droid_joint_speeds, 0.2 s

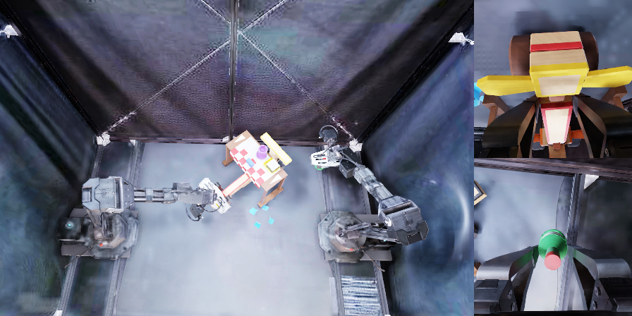R joints -72 -15 42 -5 49 15, 288 -387 108, 27 2 -96, 10 -100 1, 35. L joints 14 14 22 27 29 132, 157 18 59, 32 -38 -87, 77 64 0, 31. Camera -228 6 1245, 42 -3 -91, 1 -100 3

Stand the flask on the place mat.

[0.05, -0.63, 0.06, 0.00, 0.56, -0.01, 0.64, 0.00, 0.00, 0.00, 0.00, 0.00, 0.00, 0.70]
